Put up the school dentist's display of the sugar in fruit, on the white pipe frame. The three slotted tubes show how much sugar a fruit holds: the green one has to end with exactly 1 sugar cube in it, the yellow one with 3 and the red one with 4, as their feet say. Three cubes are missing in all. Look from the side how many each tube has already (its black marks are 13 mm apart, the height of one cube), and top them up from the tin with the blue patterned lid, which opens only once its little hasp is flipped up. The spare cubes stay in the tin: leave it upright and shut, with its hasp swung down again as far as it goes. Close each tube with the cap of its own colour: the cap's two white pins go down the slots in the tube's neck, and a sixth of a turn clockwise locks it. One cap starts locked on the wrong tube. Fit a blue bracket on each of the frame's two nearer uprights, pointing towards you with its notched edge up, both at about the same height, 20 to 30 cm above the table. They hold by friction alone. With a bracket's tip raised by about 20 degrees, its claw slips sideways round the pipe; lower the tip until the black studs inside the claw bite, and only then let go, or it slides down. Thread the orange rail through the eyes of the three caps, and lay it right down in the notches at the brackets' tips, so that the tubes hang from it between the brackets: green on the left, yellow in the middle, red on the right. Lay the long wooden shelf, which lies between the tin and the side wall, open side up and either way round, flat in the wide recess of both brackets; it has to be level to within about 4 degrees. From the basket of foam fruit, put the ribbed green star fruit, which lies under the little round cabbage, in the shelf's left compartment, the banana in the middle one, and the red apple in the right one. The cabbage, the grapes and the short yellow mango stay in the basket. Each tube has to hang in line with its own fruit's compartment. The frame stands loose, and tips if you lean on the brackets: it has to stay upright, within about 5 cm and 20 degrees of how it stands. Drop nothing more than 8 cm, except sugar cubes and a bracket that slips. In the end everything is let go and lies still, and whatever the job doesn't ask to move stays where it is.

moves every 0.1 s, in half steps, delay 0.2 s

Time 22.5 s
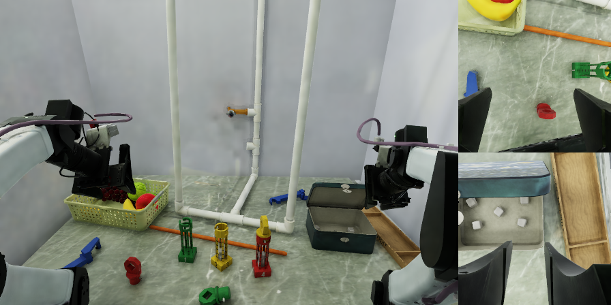C521 R601594400510561578599501487032 L431580391524567571597479487089

R533456566579490480500
R527462561567492483500
R521468557555494485500
R513466559541494488500
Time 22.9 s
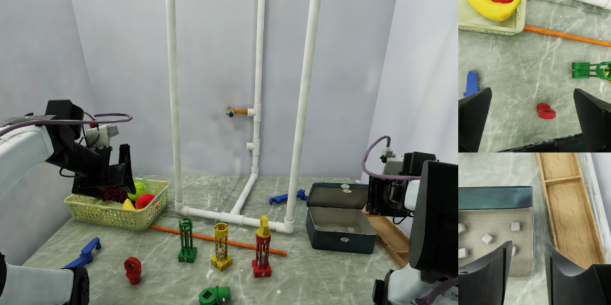C521 R606600405512540591599500487032 L431580391524567571597479487089

R509464558532496490500
R504462550526496493500
R502462544522496493500
R502460542520496493500
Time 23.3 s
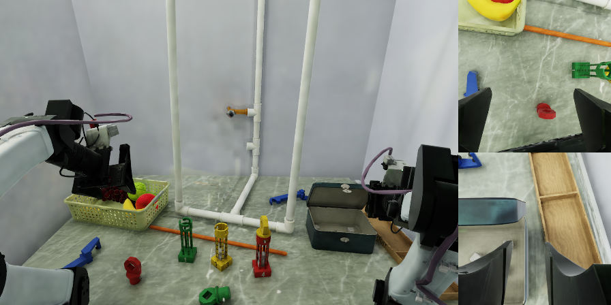C521 R608603411512533594599501488032 L431580391524567571597479487089

R504460540518498493500
R506458542518498493500
R508454540520498491500
R506456538518498493500
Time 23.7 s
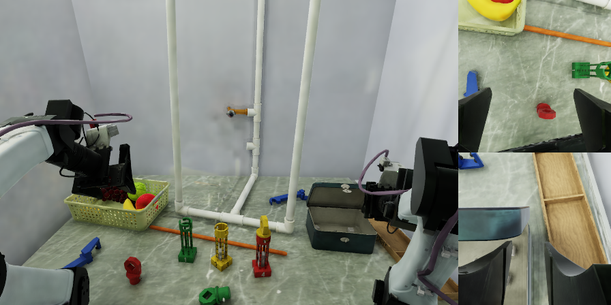C521 R607605414510534593599501489032 L431580391524567571597479487089

R504460536518498493500
R502458534518496493500
R503456530518496493500
R503454526518498493500
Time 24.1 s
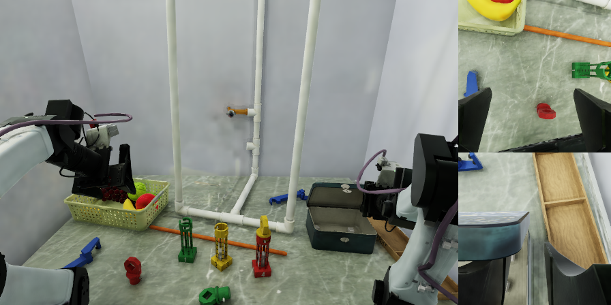C521 R608606416510534593599501489032 L431580391524567571597479487089

R503450524518498493500
R503452524518498493500
R503452524518498493500
R503456520518498493500
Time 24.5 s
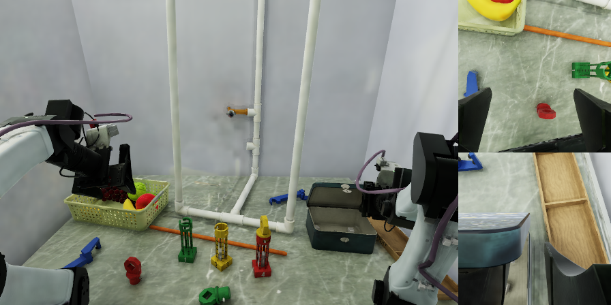C521 R608606416510534593599501489032 L431580391524567571597479487089

R503466514514498495500
R502478508508498498500
R500488504
R500494502
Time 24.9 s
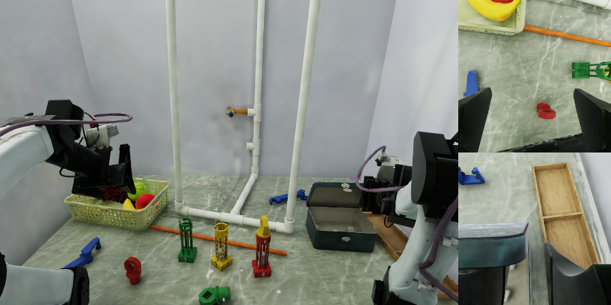C521 R608601419511528595599499489032 L431580391524567571597479487089

hold
hold
hold
R498502498500500500468
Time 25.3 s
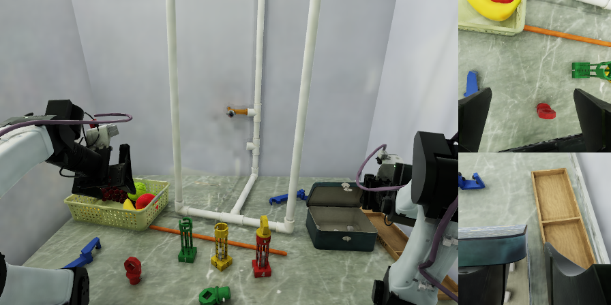C521 R608600419511527596599499489032 L431580391524567571597479487089

R498502498500500500468
R500502498500500500480
hold
R502502498
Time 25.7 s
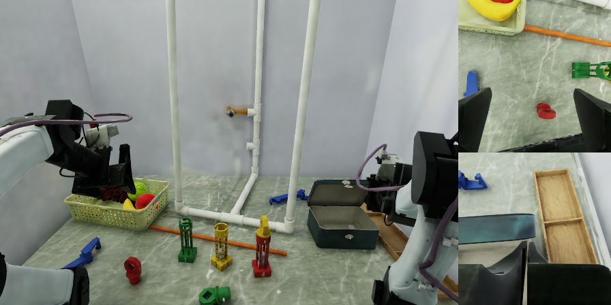C521 R608600419510526596600500490000 L431580391524567571597479487089

R502502498
R502502498
R502502498
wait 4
R500504498
R500504498
R500504498
R500504498
R500504498
R500504498
R498504498
R500504498
R498504498
R498504498
R498504498
hold
hold
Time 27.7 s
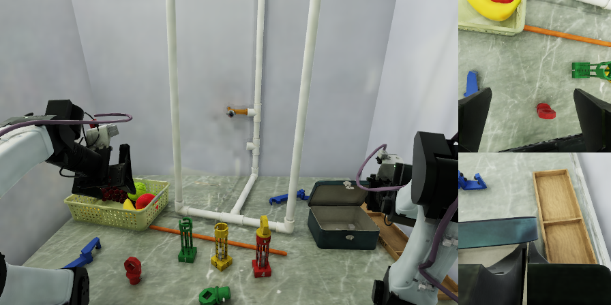C521 R608600419510527596599499490000 L431580391524567571597479487089

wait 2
R500500500500500500530
R500500500500500500530
R500500500500500500525
hold
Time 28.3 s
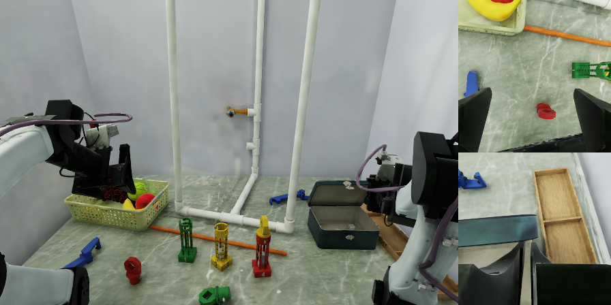C521 R608600419510527596599499490028 L431580391523567571597479487089

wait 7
R502498506500496500500
R505498512500494500500
R507498518500490500500
R505498524500488500500
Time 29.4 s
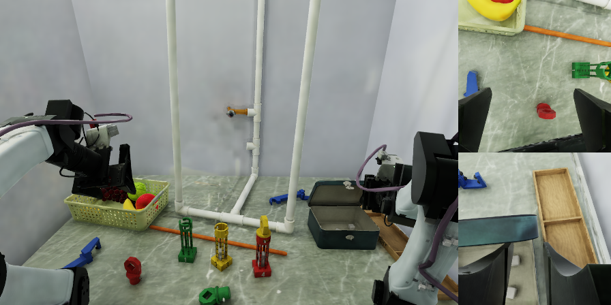C521 R608600419510527596599499490030 L431580391523567571597479487089

R509492530502486500500
R511486529502486500500
R511484529504486500500
R509486528504486500500
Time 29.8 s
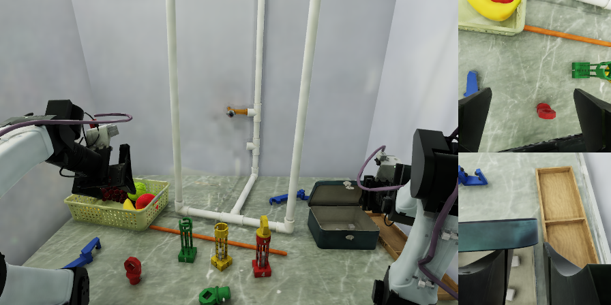C521 R608602421507528596600499493030 L431580391523567571597479487089

R505492520502488500500
R503494516502490500500
R505490514502494500500
R507490514
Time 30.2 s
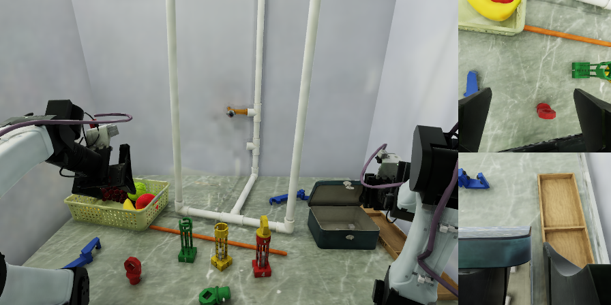C521 R609601423502528596600499498030 L431580391523567571597479487089

R507490514
R507492512
R504494510
R502498504
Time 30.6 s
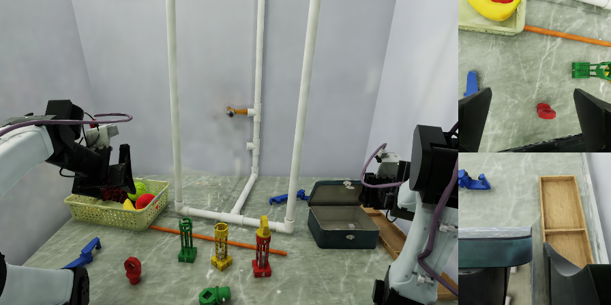C521 R609600424501527596600498499030 L431580391523567571597479487089

hold
hold
R500502500500500502470
R500502500500500502470
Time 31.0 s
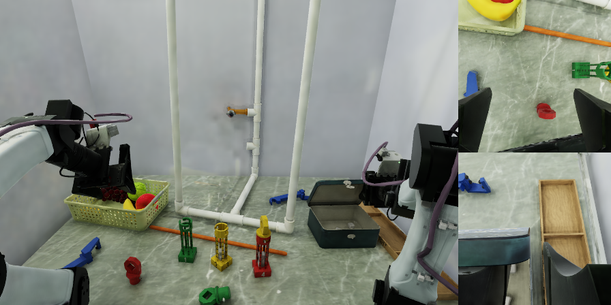C521 R610599425500526596600499500030 L431580391523567571597479487089

R500502500498500502482
hold
R502502500
R504502498
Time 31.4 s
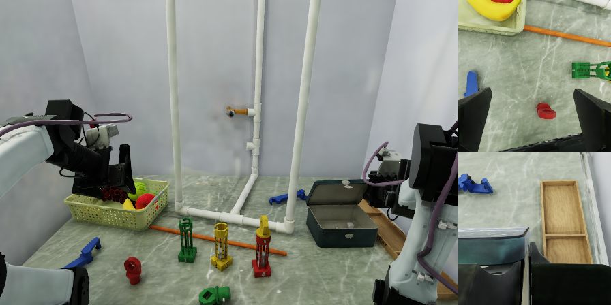C521 R609599425499526597600500501002 L431580391523567571597479487089

R504502498
R502502498
R502502498
hold
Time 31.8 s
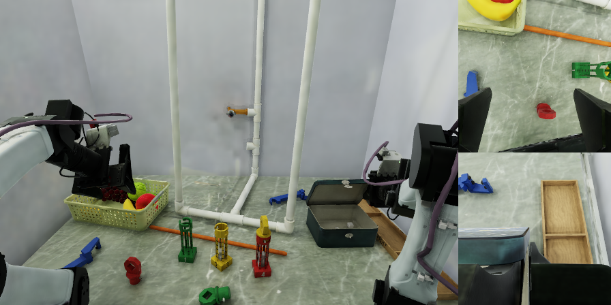C521 R609599425499526596600500501002 L431580391523567571597479487089

R500500500494502498499
R500498500488502499499
R498494504474504499499
R498490504462506500499
R494490502452508498499
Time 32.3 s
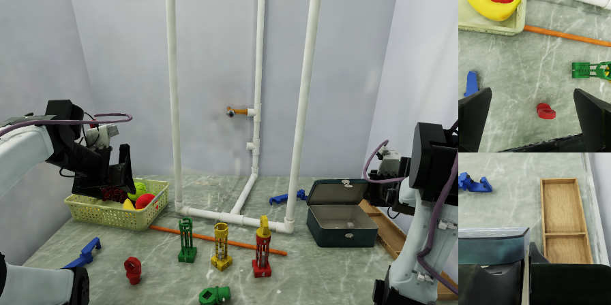C521 R610599426500531595600501500002 L431580391523567571597479487089

R492494498448508501499
R490502496446508503499
R488512495444508507499
R488526493440508509499
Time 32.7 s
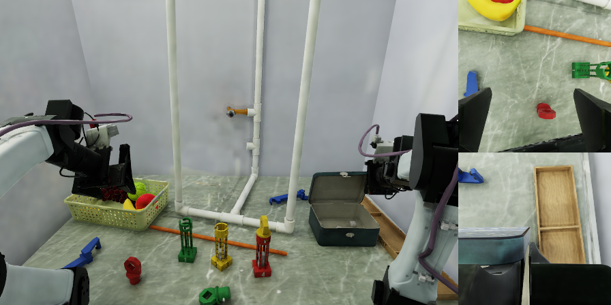C521 R611596428504548587600498496002 L431580391523567571597479487089

R486530491440508509499
R485530489440508509499
R483528487442508509499
R483524485452506510499
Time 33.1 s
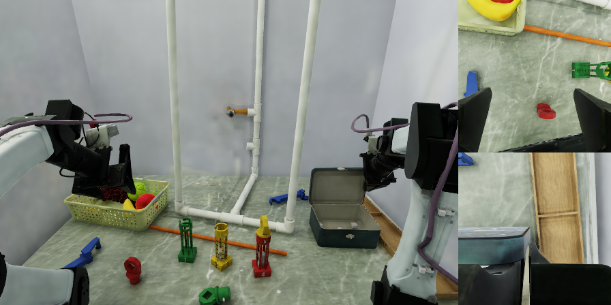C521 R612597430507572569600498493002 L431580391523567571597479487089

R483522481460506510499
R483520475472506509499
R481518477482504507499
R481514483488502505499
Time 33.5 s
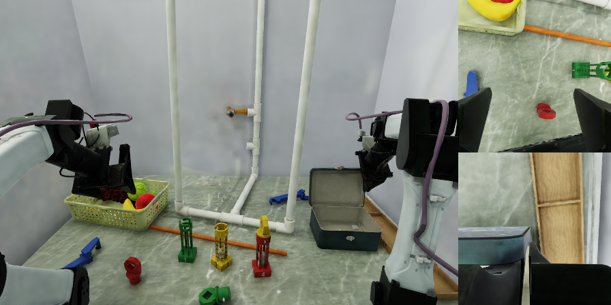C521 R612598430506584555600499491002 L431580391523567571597479487089

R481512487492502504499
R484510491492500504499
R484510491494500504499
R486510493494500502499
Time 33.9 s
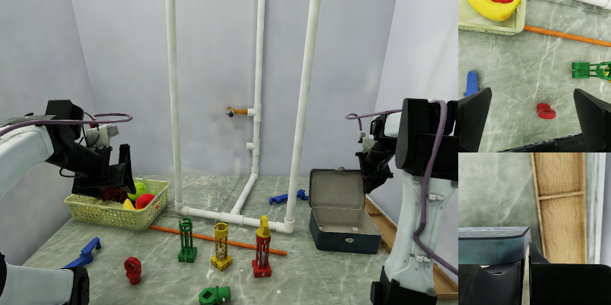C521 R611599429506585552599500490002 L431580391523567571597479487089

R490508494
R494508494
R496508494
R498508494
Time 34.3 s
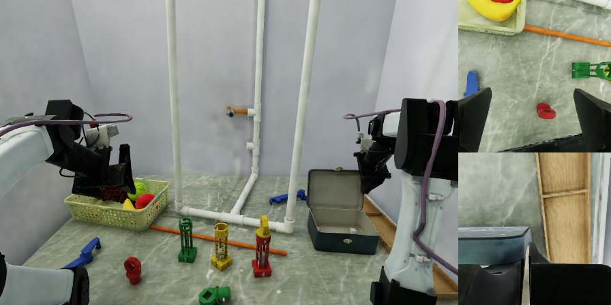C521 R610599429505586552599500490002 L431580391523567571597479487089

R498506494
R498508494496500502529
R498508494496500502529
R498506492496500502524
R502500498
R502482492
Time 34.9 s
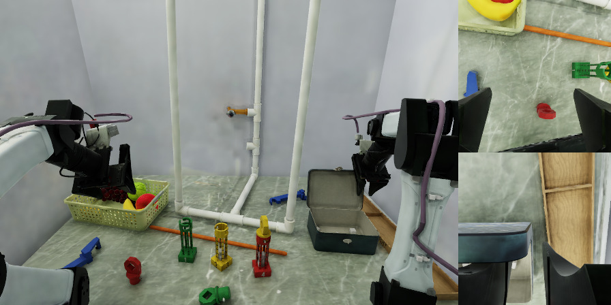C521 R609600427504588548600501490030 L431580391523567571597479487089

R499468484502500502500
R497446474506500500500
R497422470514502497500
R478426465524502495500
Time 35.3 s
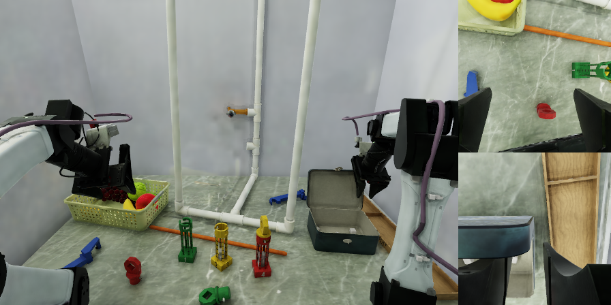C521 R608601425503589545600501490030 L431580391523567571597479487089

R458444460532502494500
R460472468526502495500
R457496480524502497500
R464502494524504497500
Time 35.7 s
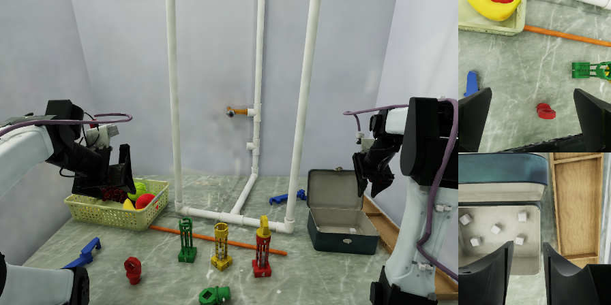C521 R601596414503588548600501491030 L431580391523567571597479487089

R463510490522504497500
R472496497522502497500
R480484507524502495500
R487484511524502497500
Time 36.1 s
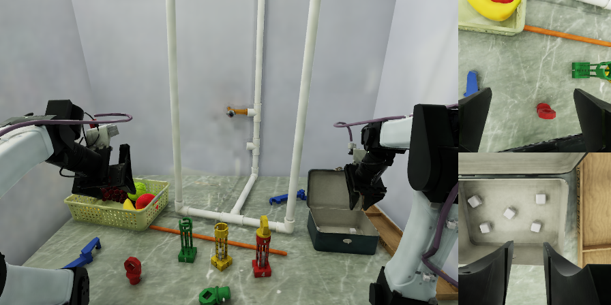C521 R594601408503588548600502491030 L431580391523567571597479487089

R486488507522502497500
R488486507520502497500
R493482512520502497500
R495480514520502497500
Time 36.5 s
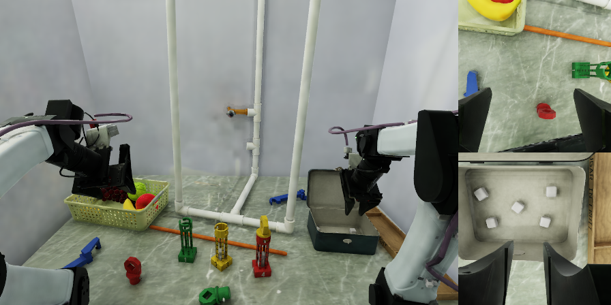C521 R590604405503587549600501492030 L431580391523567571597479487089

R499480518518502497500
R499480516518502499500
R497480514516500499500
R494484510516498499500
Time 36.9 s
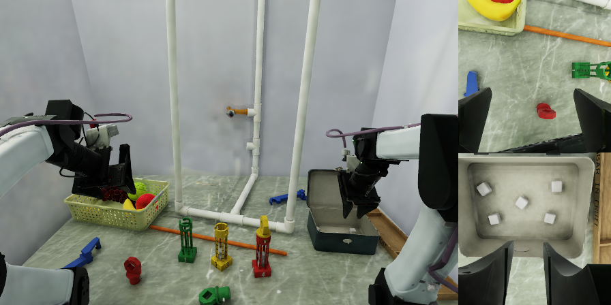C521 R589604404504587550600501492030 L431580391523567571597479487089

R497482514516498499500
R499480516516500499500
R503478522516500499500
R503478522516500499500
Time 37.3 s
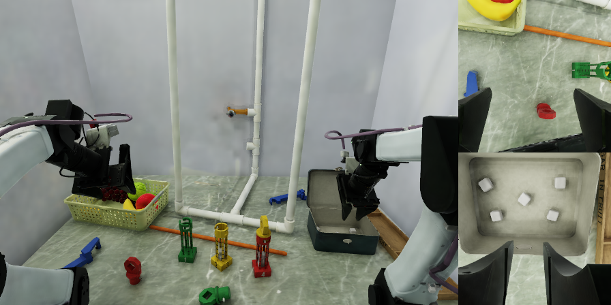C521 R588605402503587550600501492030 L431580391523567571597479487089

R503478522518500499500
R503478522516500499500
R503480520516500499500
R503484516512500499500
R500492510506500500500
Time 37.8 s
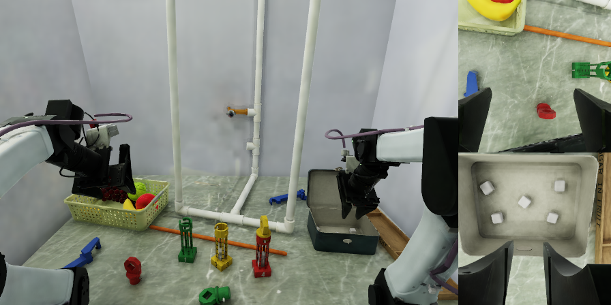C521 R588603404504584554600501493030 L431580391523567571597479487089

R500498504
hold
hold
hold
